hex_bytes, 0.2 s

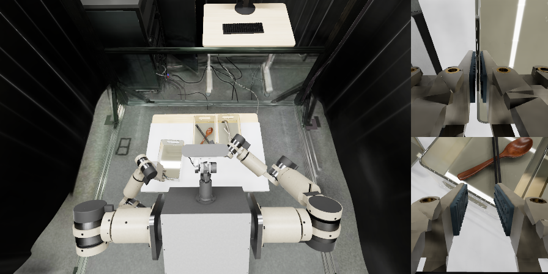R 13 1185 586, -27 81 53, 87 -3 50, 26. L -252 1236 401, 21 98 2, 7 -4 100, 4. Camera 1303, -1 87 48, 100 1 0

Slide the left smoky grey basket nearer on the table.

7A57E07CE80E7A7803A5A8097697F98447F1916FFF
